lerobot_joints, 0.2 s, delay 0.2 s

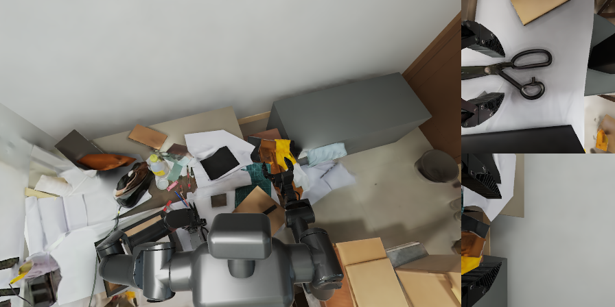R joints 18 -13 2 -108 -9 8 3, 490 -229 246, 96 15 -24, 16 -99 3, 105. L joints -12 55 -63 -107 -67 -18 -61, 197 212 41, 0 0 -100, -24 97 0, 66. Camera 28 21 1394, 41 -2 -91, -6 -100 -1
{"right_j1.pos": 18.5, "right_j2.pos": -13.1, "right_j3.pos": 2.4, "right_j4.pos": -108.1, "right_j5.pos": -9.1, "right_j6.pos": 7.6, "right_j7.pos": 2.9, "right_grip.pos": 100, "left_j1.pos": -12.4, "left_j2.pos": 55.0, "left_j3.pos": -63.0, "left_j4.pos": -107.3, "left_j5.pos": -67.2, "left_j6.pos": -17.7, "left_j7.pos": -60.9, "left_grip.pos": 63}

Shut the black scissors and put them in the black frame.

{"right_j1.pos": 18.5, "right_j2.pos": -13.1, "right_j3.pos": 2.4, "right_j4.pos": -108.1, "right_j5.pos": -9.1, "right_j6.pos": 7.6, "right_j7.pos": 2.9, "right_grip.pos": 100, "left_j1.pos": -12.5, "left_j2.pos": 53.7, "left_j3.pos": -63.5, "left_j4.pos": -105.3, "left_j5.pos": -68.1, "left_j6.pos": -17.9, "left_j7.pos": -60.0, "left_grip.pos": 62}
